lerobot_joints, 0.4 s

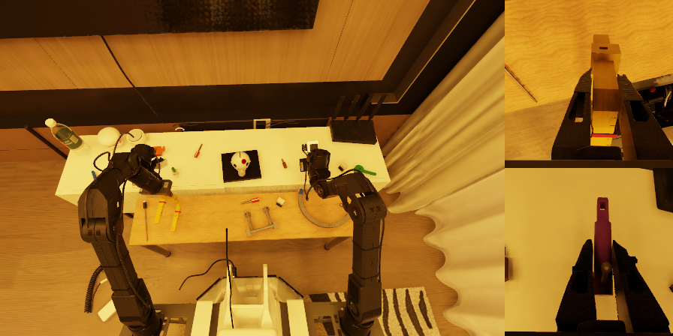R joints 13 108 -62 -42 -20 -7, 532 -260 102, 84 -11 -53, 0 -98 20, 14. L joints 0 96 -93 60 -13 7, 354 293 138, -3 -23 -97, -11 -97 23, 18. Camera 34 -14 982, 45 0 -89, -1 -100 0
{"right_j1.pos": 13.1, "right_j2.pos": 108.0, "right_j3.pos": -62.0, "right_j4.pos": -41.6, "right_j5.pos": -19.8, "right_j6.pos": -7.2, "right_grip.pos": 14, "left_j1.pos": 0.1, "left_j2.pos": 96.2, "left_j3.pos": -92.9, "left_j4.pos": 59.6, "left_j5.pos": -12.5, "left_j6.pos": 7.2, "left_grip.pos": 18}

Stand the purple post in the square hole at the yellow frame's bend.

{"right_j1.pos": 21.4, "right_j2.pos": 104.1, "right_j3.pos": -65.6, "right_j4.pos": -35.1, "right_j5.pos": -24.7, "right_j6.pos": -22.4, "right_grip.pos": 0, "left_j1.pos": -2.7, "left_j2.pos": 100.0, "left_j3.pos": -99.1, "left_j4.pos": 60.2, "left_j5.pos": -23.8, "left_j6.pos": 12.7, "left_grip.pos": 0}
